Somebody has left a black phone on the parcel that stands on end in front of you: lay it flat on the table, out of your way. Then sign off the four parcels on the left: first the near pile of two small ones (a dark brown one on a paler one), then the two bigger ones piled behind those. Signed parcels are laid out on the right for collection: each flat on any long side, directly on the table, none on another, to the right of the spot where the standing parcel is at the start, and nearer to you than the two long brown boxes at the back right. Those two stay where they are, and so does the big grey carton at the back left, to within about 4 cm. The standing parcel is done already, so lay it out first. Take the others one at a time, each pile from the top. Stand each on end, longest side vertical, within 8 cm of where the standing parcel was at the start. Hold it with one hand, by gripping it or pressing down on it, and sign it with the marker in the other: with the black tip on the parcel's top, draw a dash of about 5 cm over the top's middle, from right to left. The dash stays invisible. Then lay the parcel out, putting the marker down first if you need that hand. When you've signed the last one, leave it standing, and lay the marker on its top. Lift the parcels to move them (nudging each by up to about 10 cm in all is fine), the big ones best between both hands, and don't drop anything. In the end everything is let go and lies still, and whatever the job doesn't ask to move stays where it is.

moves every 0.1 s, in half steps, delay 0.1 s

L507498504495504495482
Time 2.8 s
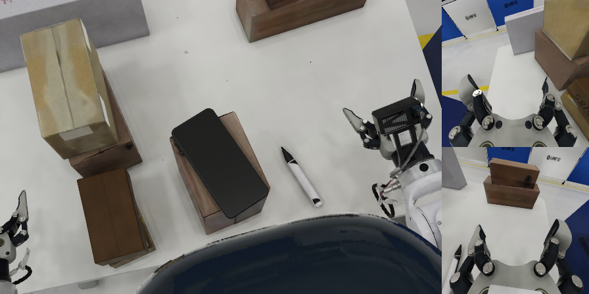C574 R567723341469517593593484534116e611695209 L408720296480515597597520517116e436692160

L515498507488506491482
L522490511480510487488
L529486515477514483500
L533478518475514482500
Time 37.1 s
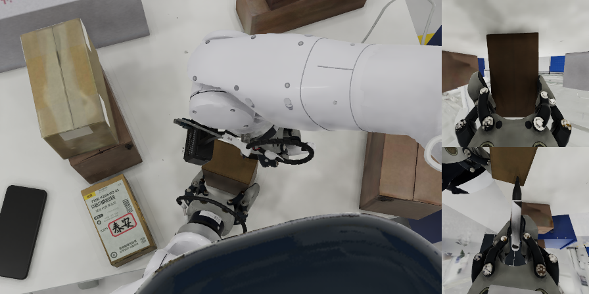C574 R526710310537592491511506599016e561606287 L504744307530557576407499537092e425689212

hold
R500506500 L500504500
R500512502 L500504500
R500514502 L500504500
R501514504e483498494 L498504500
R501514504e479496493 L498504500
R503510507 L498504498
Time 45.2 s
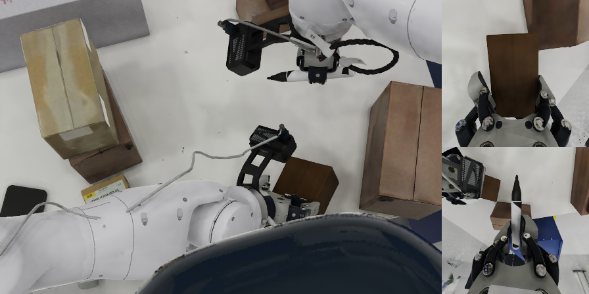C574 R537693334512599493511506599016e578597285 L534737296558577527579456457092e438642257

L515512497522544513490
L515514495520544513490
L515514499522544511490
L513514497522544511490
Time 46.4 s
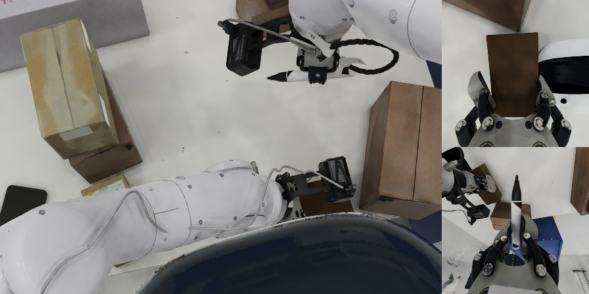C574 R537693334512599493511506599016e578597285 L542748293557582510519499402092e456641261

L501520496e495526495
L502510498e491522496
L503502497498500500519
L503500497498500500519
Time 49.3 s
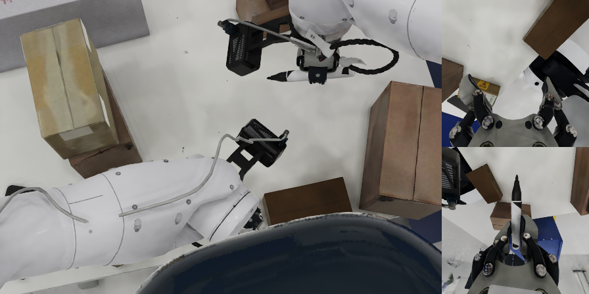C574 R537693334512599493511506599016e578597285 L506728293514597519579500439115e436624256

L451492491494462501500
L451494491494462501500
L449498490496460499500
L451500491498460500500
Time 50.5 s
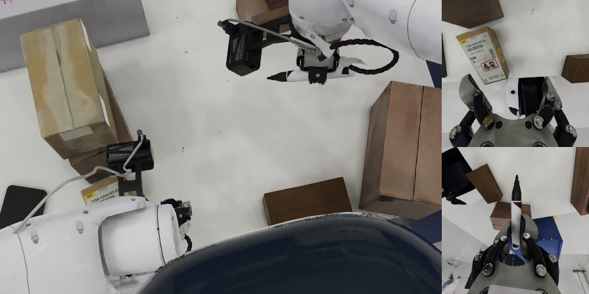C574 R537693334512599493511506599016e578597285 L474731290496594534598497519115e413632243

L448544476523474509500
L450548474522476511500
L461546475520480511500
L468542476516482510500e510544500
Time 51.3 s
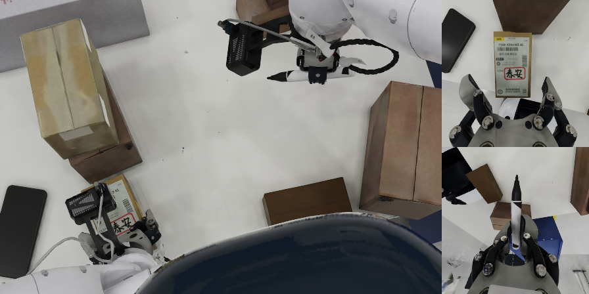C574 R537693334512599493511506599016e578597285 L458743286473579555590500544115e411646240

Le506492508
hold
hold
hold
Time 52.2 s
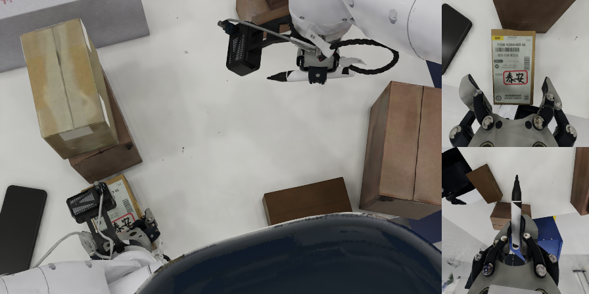C574 R537693334512599493511506599016e578597285 L457748288473579555590500544115e415645243

L493512511
L496508507e517482516
L497510505e522478521
L494508509
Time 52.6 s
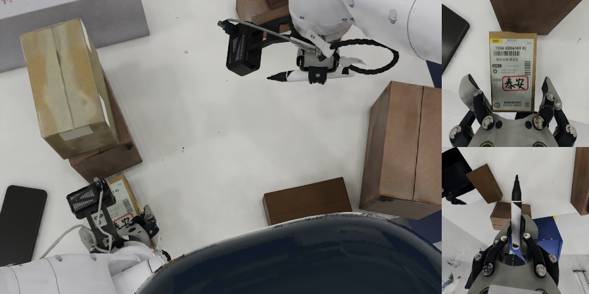C574 R537693334512599493511506599016e578597285 L456750289473579555590500544115e418643246

L492510508
L497508505
L500506502498502500460e510490509
L500504498498502500460e508490508
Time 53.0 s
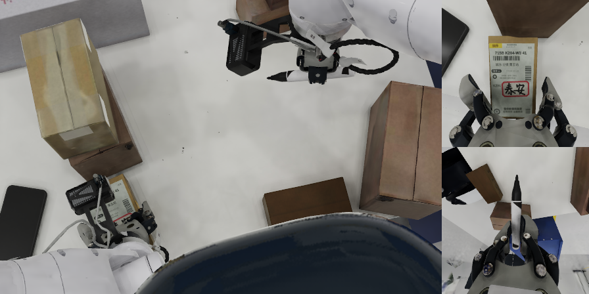C574 R537693334512599493511506599016e578597285 L455752291473579555590501544109e420642248

L498498502500500500462
L498500500500500500475
L498500500500500500475
L498500500500500500475
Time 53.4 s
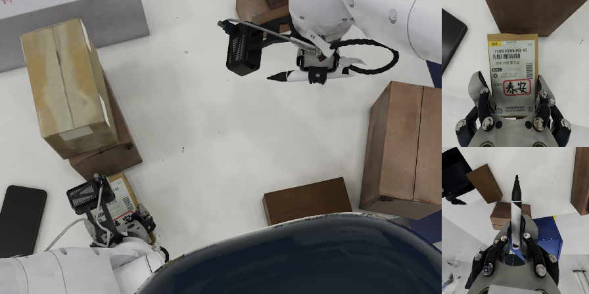C574 R537693334512599493511506599016e578597285 L455752291473579555590501543091e421641249

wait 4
L504484499503496497490
L509468496506492493490
L521460497510484482490
L530462496514478474490
L532464495516474473490
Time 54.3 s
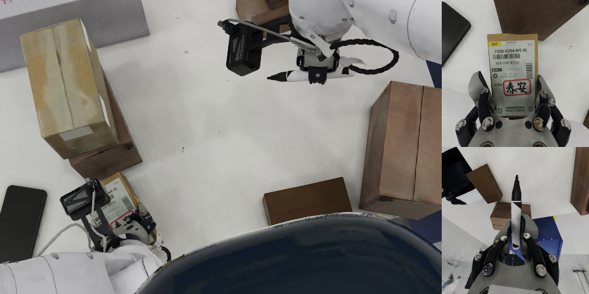C574 R537693334512599493511506599016e578597285 L457746290475579557586491551091e418640246

L536466494515472471490
L536466494513472468490
L535466498516474467490
L535472500514474466490
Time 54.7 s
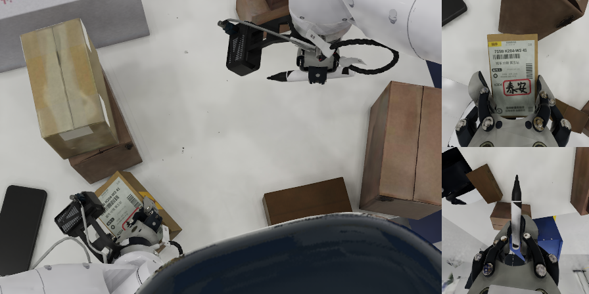C574 R537693334512599493511506599016e578597285 L463739290480577561569467564091e413643242

L533474501512474466490
L532474503512474466490
L532478503512474466490
L532482505510474465490
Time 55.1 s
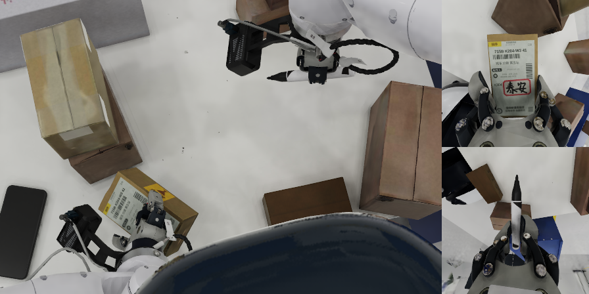C574 R537693334512599493511506599016e578597285 L469733290486575565545446571090e410646238

L531482507510474465490
L531484509510474465490e493534478
L531488509508476465490e493536476
L529492509507476463490
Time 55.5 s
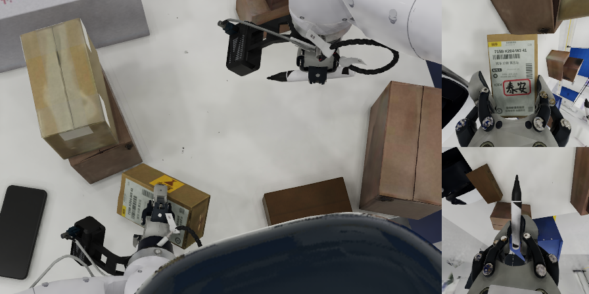C574 R537693334512599493511506599016e578597285 L475730292492573568516433573090e409652235

L530492511507476463490
L528494513505476462490
L528498513505476462490
R498500489499500496490 L526500514504476464490
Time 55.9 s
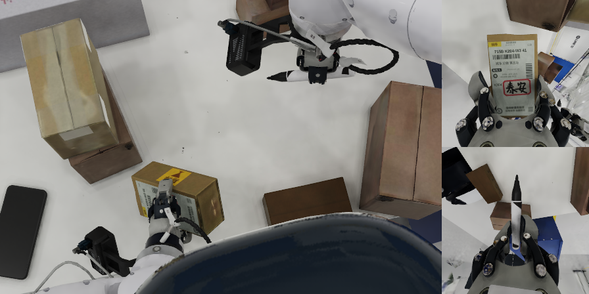C574 R537693334512599493511506599016e577597285 L481728294500570571484430570090e409657231

R497500479499500494490 L526504512503478462490
R495500468500500492490 L527504514501478461490e504540474
R496500464500500490490 L524508514501478461490
R495502458499498487490 L526510514501478461490
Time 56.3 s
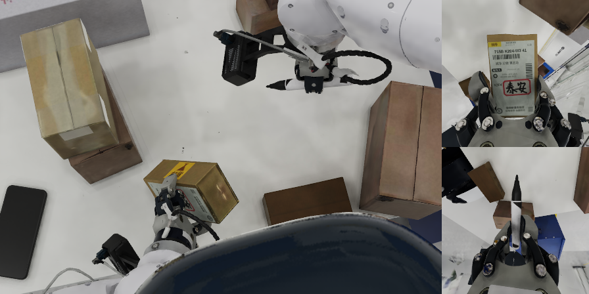C574 R536693330516598493512505599016e576596284 L486729297508568573455437563090e409664227

R494504454497498485490 L522514513499478461490
R493510451497498485490 L524516514497478460490
R491516449499498485490 L524518514497478460490
R491518449497498485490e461490489 L526520514495480460490
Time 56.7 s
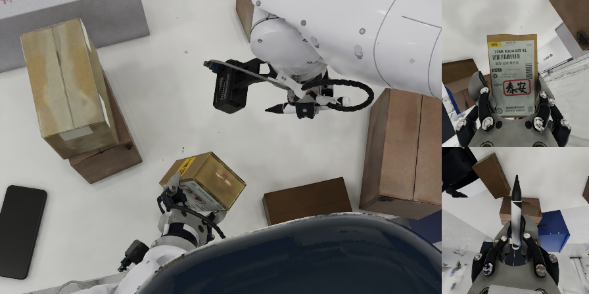C574 R535695321526596492512505599016e571594283 L491732300516565574430455555090e411671222

R491520449497498487490e458492488 L524522512495480460490
R496520462499498487490 L522524511494480462490e524550458
R499522469498498489490 L523528509492480461490e528552457
R499520475497500493490 L519528506492482465490
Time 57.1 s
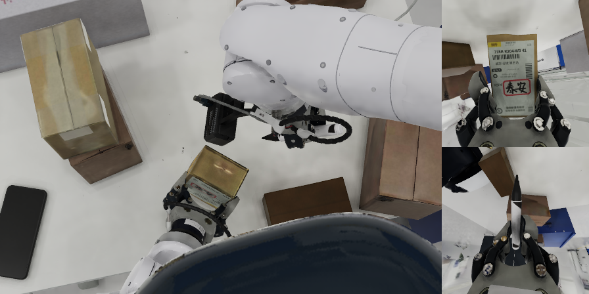C574 R533698313534594492511505599016e564593281 L496736302524563574413479545090e414679216

R499518475497500495490 L517524506493486470490
R498514481497500495490 L513516505495490478490
R497512485e475500492 L509512504495492485490
R500508492e481498492 L505506503498496491490
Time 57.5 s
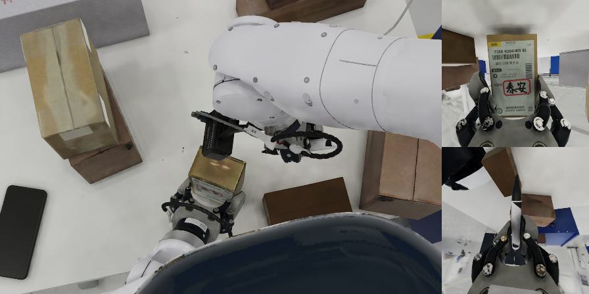C574 R532702309537592490511506599016e561594281 L498741303529561574407498537090e418685211

hold
hold
L504498501
L504498501
hold
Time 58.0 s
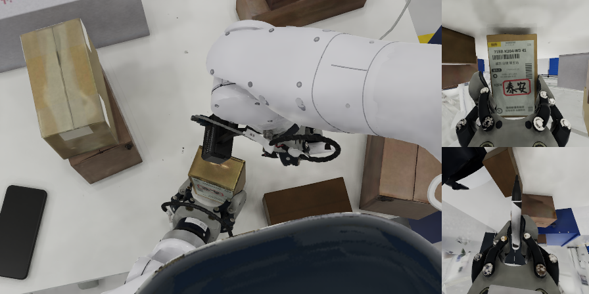C574 R533702308538592490511506599016e559594280 L499741303529561574407501536090e419686211

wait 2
R482514496 L500506500500500502490
R469526493 L500510500
R464530488 L500512500502500502490
R479518493 L500508500
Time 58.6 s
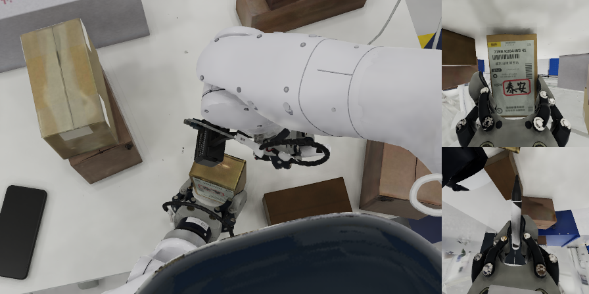C574 R529705307538592490512506599016e556596281 L499742303529561574407500536089e419686211

R483514494 L500508498
R481514496 L500506498500502502490
R481514494 L500506498
R485512494 L500504500
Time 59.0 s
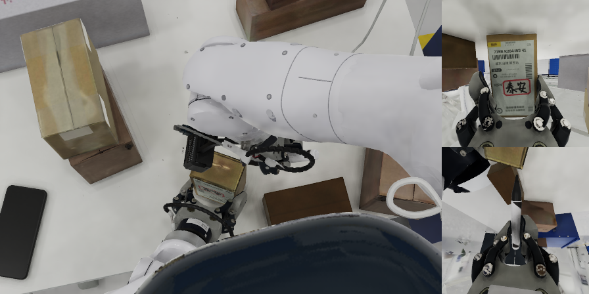C574 R526708306538592490511506599016e553599281 L499744303529561574407500537089e420686211

R486510497 L500502502
R486510497 L500504502502500502490
R487510495 L498506500
R487510495 L498506500
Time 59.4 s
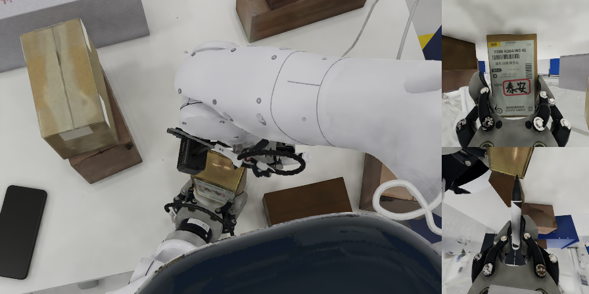C574 R523710306538592490511506599016e551601281 L499744303529561574407499537089e420687211

R491506496 L498504500
R496504499 L498504498
L498504498
L498504498
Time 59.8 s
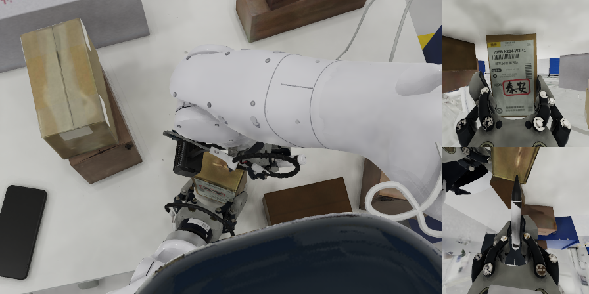C574 R522711305538592490511506599016e550602281 L499744303528560574407498537089e420687211

L498504498
L498504498
L498504500
L498504500
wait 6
R500506500
R500512502
R500512502
R499512504
R499514504
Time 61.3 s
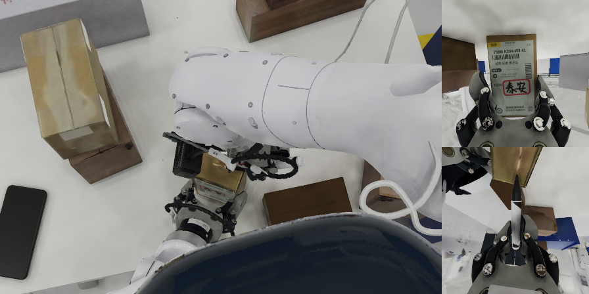C574 R522713305538592489511507599016e550603282 L499744303528560574407498537089e420687211

R499514504
R502508502
R502506502
R502504500
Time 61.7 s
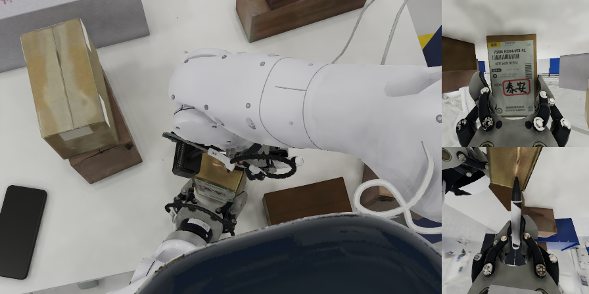C574 R521715306538592490511506599016e549605282 L499744303528560574407498537089e420687211

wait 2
R492504498
R484502496
R477502493
R472502489
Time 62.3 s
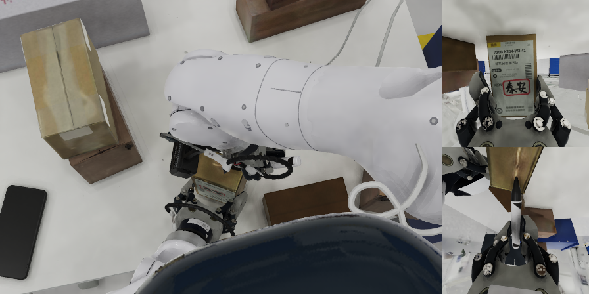C574 R520715306538592490512506599016e548606282 L499744303528560574407498537089e420687211

R470504489
R468504489
R470504489
R470504487
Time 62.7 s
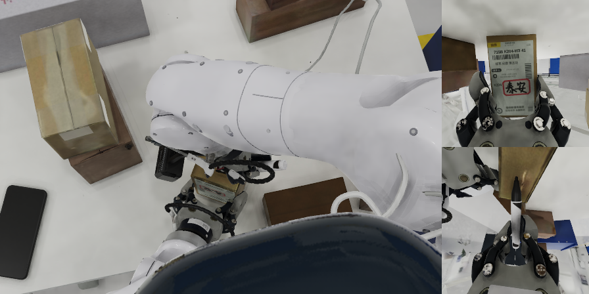C574 R514716304538592490512506599016e545608281 L499744303528560574407498537089e420687211

R478502489e495518505
R481502492e499518506
R489474493
R495446497
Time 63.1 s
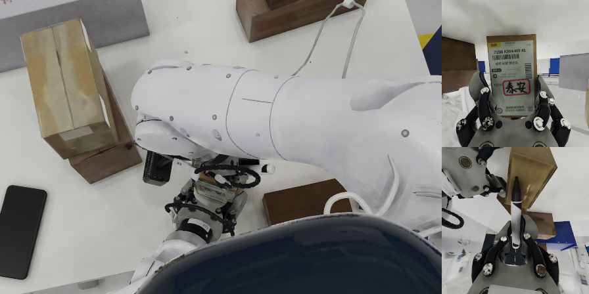C574 R510715303538592490511506599016e543610281 L499744303528560574407498537089e420687211

R498456502
R500482502
hold
hold
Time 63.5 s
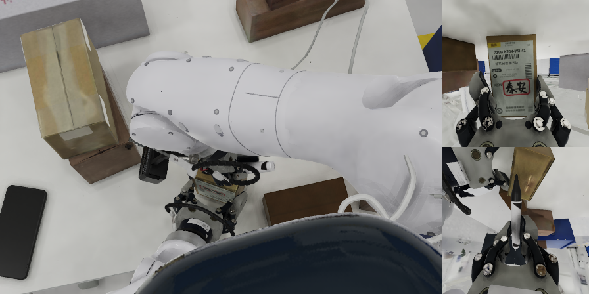C574 R510710302538592490511506599016e545606281 L499744303528560574407498537089e420687211

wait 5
R515488506 L502488500499504504490
R533474510502500502490 L503472503500508508490
R553458518503500507490 L510466510506520518490
R567448521502500509490 L520464521513530524490
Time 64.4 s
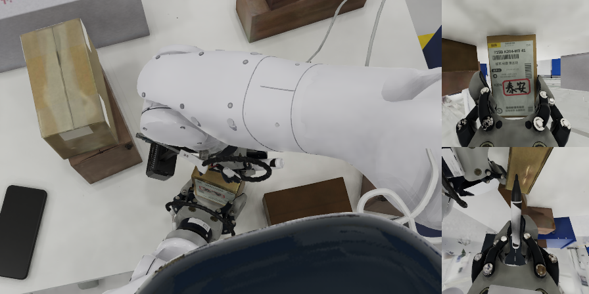C574 R514706303537593490511506599016e550602281 L499743303528563572409494541089e419685213

R580440526504500509490 L521466523514536528490
R586438528504500511490 L523468524514538530490
R590438527504502511490 L522468528516538530490e499476539
R590442527504502511490 L524468528516538528490e502478535
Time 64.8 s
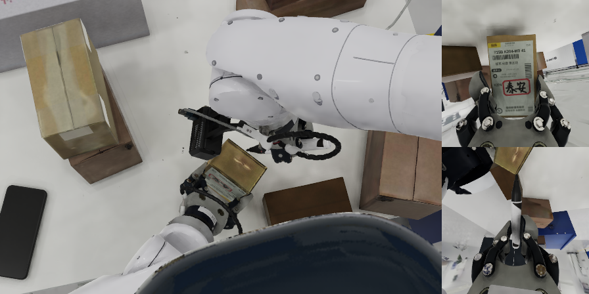C574 R530694308530595492510506599016e567590279 L503739306533565569426472561089e418679222

R590444527501502513490 L523472526514538528490
R592446527501502513490 L522470528516540528490
R592450529501502513490 L522472528517540526490
R590452527501502513490 L522472528517538526490
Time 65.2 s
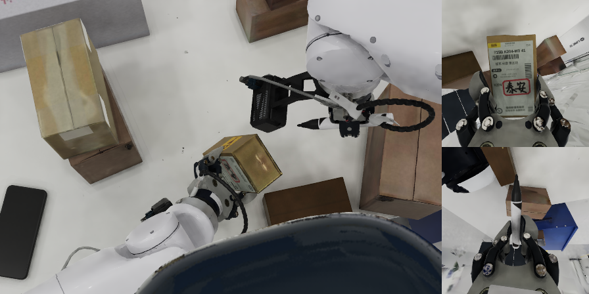C574 R548683314522597492510506599016e587583274 L507735310538566565454453575089e418674229

R581460525502504511490 L522474528517538526490
R569468520502504509490 L525474526517540526490e511476531
R550478515501502506490 L525476526519540527490e512478527
R534484512 L525478526519540525490
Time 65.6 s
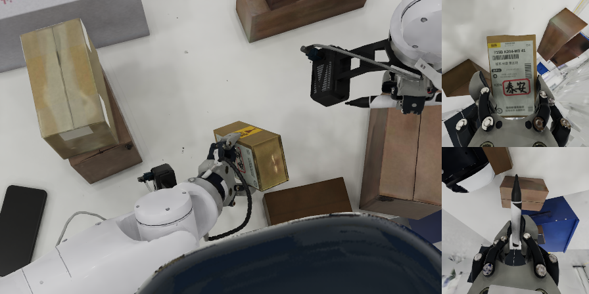C574 R563676318515599492511506599016e602583268 L511732315541568560487439578088e420668236

R517492508 L525480524519540523490
R507498504 L523482524517540524490
L524484522517540524490
Re491490494 L523484524519540523490
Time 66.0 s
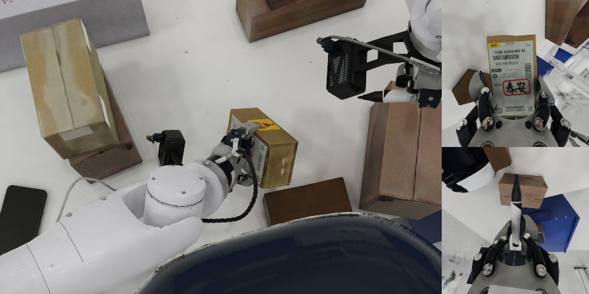C574 R566674319514599492511506599016e605583267 L515730319546569556521431569088e423662243

Re489490493 L522488521519540523490
L522490521519542523490e523476526
L522492519519542523490e523478524
L523494517519540523490
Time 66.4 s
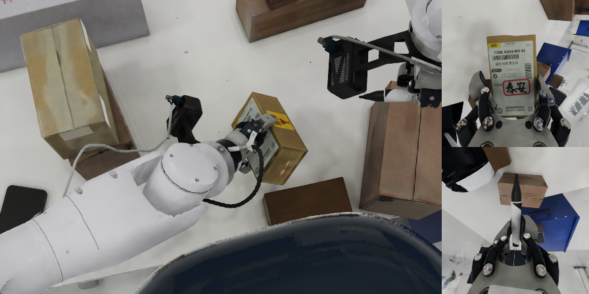C574 R567674319514599492511506599016e604582266 L519729323550570551551429548088e428655249

L523494516519540523490
L523496516520540521490
L523498516522542521490
L524502514522542521490
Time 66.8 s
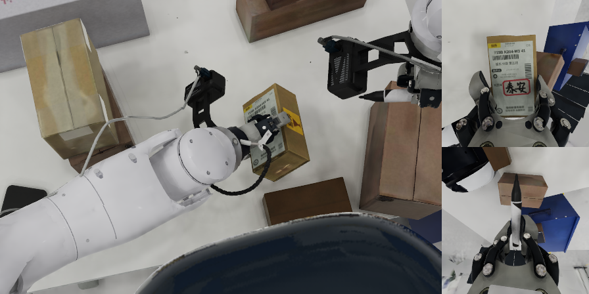C574 R567674319514599492511506599016e604582266 L523729326552571547572434520088e434650253

L524504512520542519490e533488516
L523506509520542519490e534492514
L523510507520540519490
L526512504522542519490
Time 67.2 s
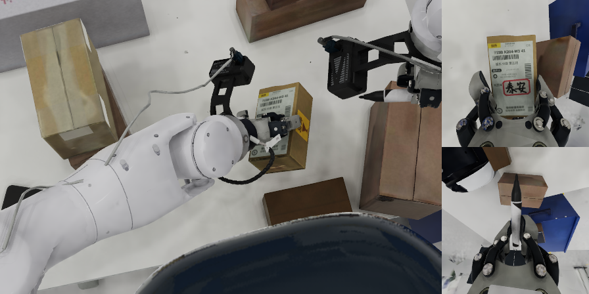C574 R567674319514599492511506599016e604582266 L527731329555572541582444487088e441647257

L524512503523542517490
L522516503521540517490
L522520501520540519490
L525520498523542517490
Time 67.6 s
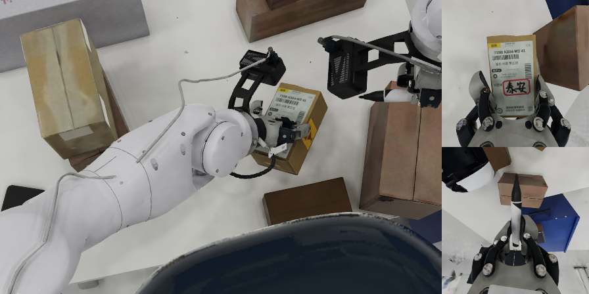C574 R567674319514599492511506599016e604582266 L532735329558573536579460455088e449646259

L526522496523542517490e537516500
L524526493523542517490e535522498
L529530488522540513490
L530532486522542513490
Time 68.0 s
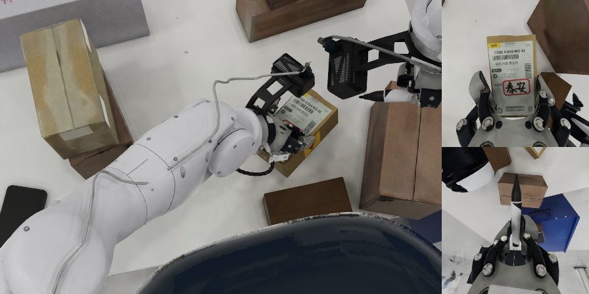C574 R567674319514599492511506599016e604582266 L537739329559574531565479427088e457648259

L526536485520540513490
L524536485520536513490
L520530486516530510490
L518524486512524509490
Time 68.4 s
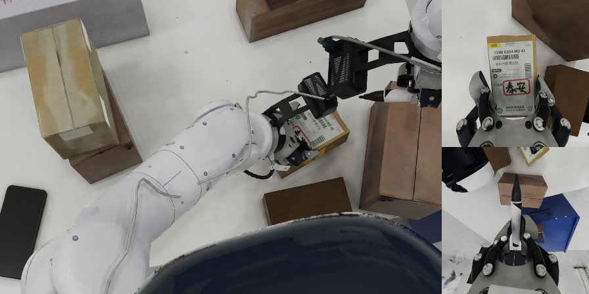C574 R567674319514599492511506599016e604582266 L541746326561575526543496410088e465653258

L510526492507512506490e513532487
L506528493e510538484
L505520495
L502512498
